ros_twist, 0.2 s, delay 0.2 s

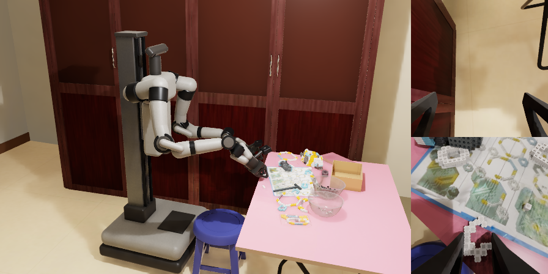R 620 -85 15, 51 49 -70, 69 -72 0, 28. L 518 279 -88, 73 14 -67, 1 -98 -20, 89. Base. Camera 938 -1772 820, -32 88 -34, 94 34 0

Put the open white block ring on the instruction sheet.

right_twist: {linear: {x: 0.024, y: 0.002, z: 0.081}, angular: {x: -0.07, y: 0.03, z: -0.04}}
right_gripper: {position: 0.021}
left_twist: {linear: {x: 0.000, y: 0.000, z: 0.000}, angular: {x: 0.00, y: 0.00, z: 0.00}}
left_gripper: {position: 0.089}
cmd_vel: {linear: {x: 0.000, y: 0.000}, angular: {z: 0.00}}
